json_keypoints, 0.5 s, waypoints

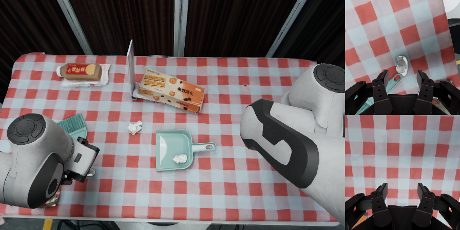R 429 -329 152, 0 0 -100, -100 -6 0, 55. L 333 222 80, -1 0 -100, -95 31 1, 51. Camera 176 -57 872, 40 1 -92, 4 -100 1
{"right": {"points": [429.0, -329.7, 272.2, 466.0, -327.0, 152.1, 391.6, -331.5, 152.2]}, "left": {"points": [334.2, 221.7, 200.4, 299.7, 233.1, 80.6, 367.0, 211.0, 80.1]}}

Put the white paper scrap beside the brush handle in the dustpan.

{"right": {"points": [429.0, -329.6, 272.3, 465.9, -327.1, 152.2, 391.4, -331.6, 152.4]}, "left": {"points": [336.5, 221.2, 160.3, 302.0, 232.5, 40.5, 369.4, 210.5, 40.0]}}
